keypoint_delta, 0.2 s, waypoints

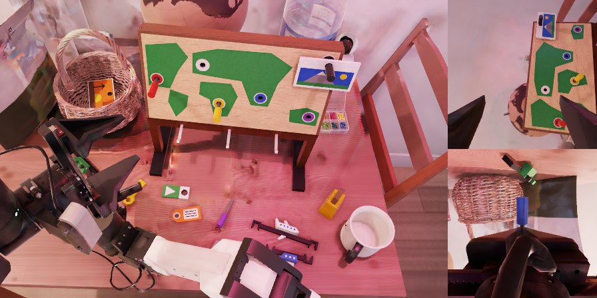R -261 740 368, -49 23 84, -87 -4 -49, 5. L -122 438 275, 69 5 72, 9 98 -16, 80. Camera 849, 3 85 52, 100 -3 0

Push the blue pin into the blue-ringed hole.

R521473512484518487495518490 L500500500500504500500496501
